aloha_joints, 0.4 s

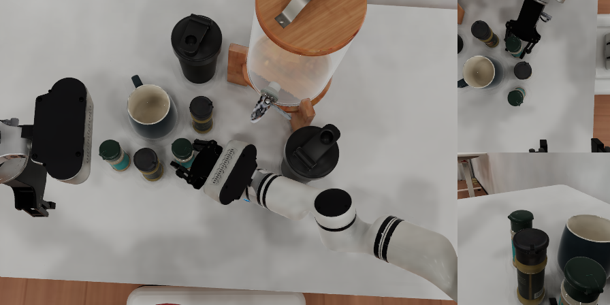R joints 32 109 -154 -65 152 0 -112, 350 60 34, 41 71 -58, 87 -50 1, 38. L joints -64 -48 130 110 76 86 208, 264 226 263, 0 1 -100, -100 0 0, 59. Camera 154 3 865, 24 -3 -97, -1 -100 3
[-1.113, -0.839, 2.275, 1.925, 1.331, 1.502, 3.624, 0.99, 0.558, 1.906, -2.692, -1.133, 2.657, -0.004, -1.955, 0.65]

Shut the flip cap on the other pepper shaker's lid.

[-1.114, -0.838, 2.276, 1.924, 1.330, 1.501, 3.624, 1.00, 0.536, 1.743, -2.761, -1.377, 2.693, -0.102, -1.927, 0.95]
